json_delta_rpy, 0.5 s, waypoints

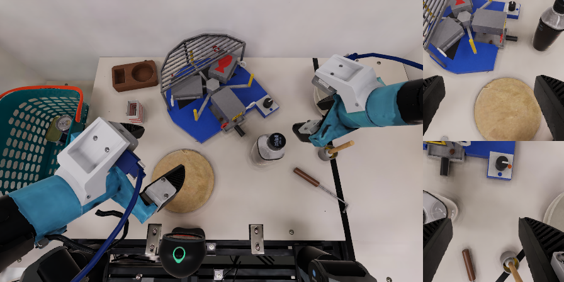R 329 -248 184, 33 18 -93, 67 -74 10, 68. L 232 77 237, 55 -48 -69, -69 -73 -4, 93. Camera 145 -25 588, 30 0 -95, 1 -100 0

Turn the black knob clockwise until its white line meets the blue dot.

{"right": {"position": {"x": 54.7, "y": 14.6, "z": -46.6}, "rotation": {"roll": -0.2, "pitch": 2.0, "yaw": 15.9}, "grip": 0.64}, "left": {"position": {"x": 8.4, "y": -86.3, "z": -29.1}, "rotation": {"roll": -0.1, "pitch": 2.0, "yaw": -8.1}}}
